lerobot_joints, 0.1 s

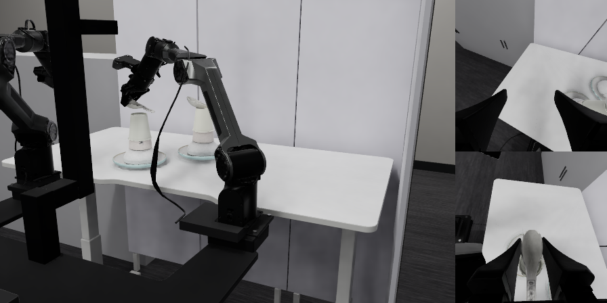R joints 55 133 -133 18 58 -42, 299 219 211, 12 66 -75, 99 -2 14, 36. L joints 24 42 -37 0 39 0, 222 401 261, 70 32 -63, 40 -92 -2, 84. Camera -818 -645 426, 88 40 -27, 42 -91 1
{"right_j1.pos": 55.4, "right_j2.pos": 133.3, "right_j3.pos": -132.8, "right_j4.pos": 18.1, "right_j5.pos": 57.8, "right_j6.pos": -42.2, "right_grip.pos": 37, "left_j1.pos": 23.6, "left_j2.pos": 42.4, "left_j3.pos": -37.2, "left_j4.pos": 0.1, "left_j5.pos": 38.6, "left_j6.pos": -0.1, "left_grip.pos": 84}

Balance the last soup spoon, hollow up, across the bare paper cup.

{"right_j1.pos": 55.5, "right_j2.pos": 133.6, "right_j3.pos": -133.1, "right_j4.pos": 18.1, "right_j5.pos": 57.8, "right_j6.pos": -42.3, "right_grip.pos": 27, "left_j1.pos": 23.6, "left_j2.pos": 42.4, "left_j3.pos": -37.2, "left_j4.pos": 0.1, "left_j5.pos": 38.6, "left_j6.pos": -0.1, "left_grip.pos": 85}
